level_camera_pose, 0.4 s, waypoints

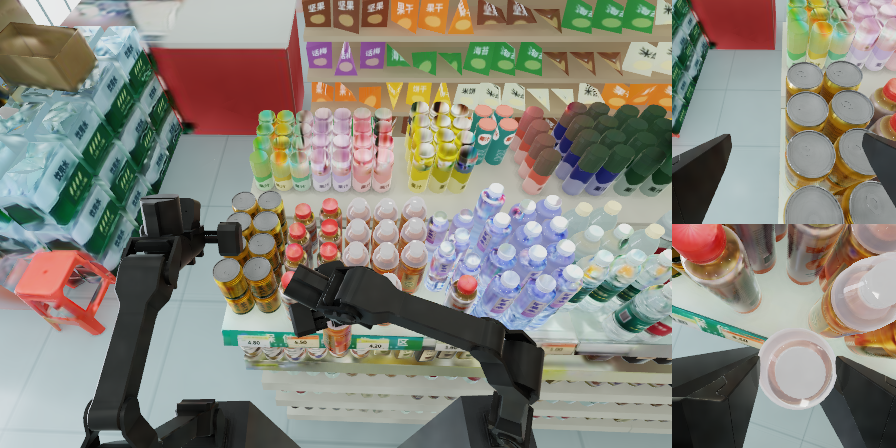R -16 751 305, -12 92 36, 96 2 29, 46. L -285 658 445, 1 64 77, 100 0 -2, 86. Camera 943, -2 82 57, 100 2 0
R496688326488592536596502529046 L429664361501564577600500498086

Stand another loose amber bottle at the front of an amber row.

R531688323508592537598500480002
